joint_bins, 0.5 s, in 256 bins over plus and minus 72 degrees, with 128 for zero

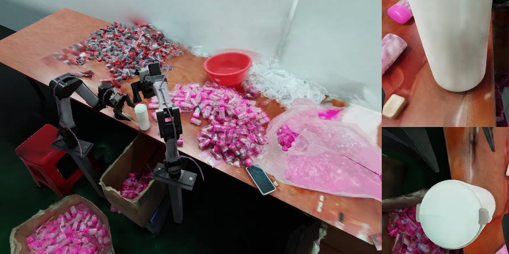R joints 33 88 85 -47 -37 -14, 260 -32 239, 10 78 -61, 89 -35 -30, 87. L joints -19 106 33 55 76 24, 266 51 83, -10 -99 -7, -99 11 -12, 87. Camera -550 -580 1155, 60 19 -78, 31 -95 0

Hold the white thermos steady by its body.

128 128 128 128 128 128 255 114 146 134 158 122 110 255
